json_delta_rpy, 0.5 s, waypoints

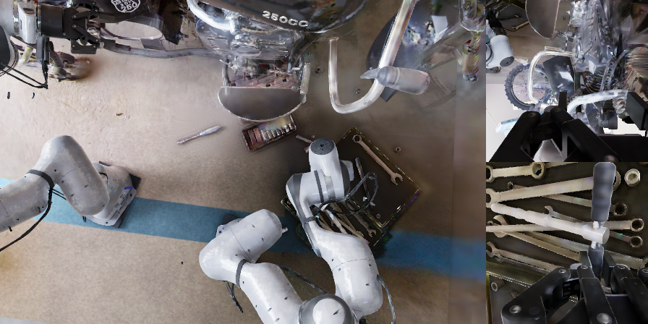R 253 -498 41, -27 -37 -89, 32 84 -44, 19. L 386 254 511, 40 -81 -43, 90 44 0, 68. Camera 76 -234 1447, 13 5 -99, 38 -93 0

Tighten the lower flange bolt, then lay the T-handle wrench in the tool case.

{"right": {"position": {"x": 2.3, "y": 0.7, "z": -9.3}, "rotation": {"roll": 0.9, "pitch": -0.8, "yaw": -1.1}, "grip": 0.00}, "left": {"position": {"x": 0.1, "y": -0.1, "z": 0.0}, "rotation": {"roll": 0.0, "pitch": -0.1, "yaw": 0.0}, "grip": 0.77}}
